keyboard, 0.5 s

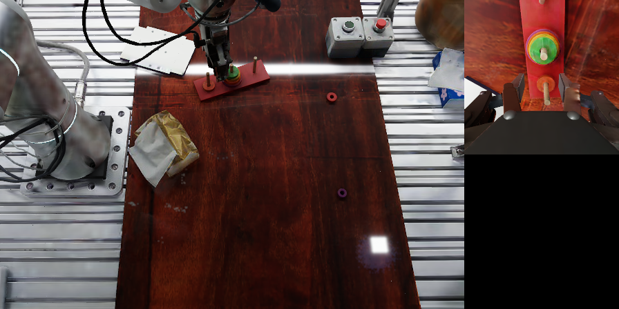R -38 783 535, 0 100 0, 30 0 -95, 44. Camera 847, 0 93 38, 100 0 0

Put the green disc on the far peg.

> d16 w6
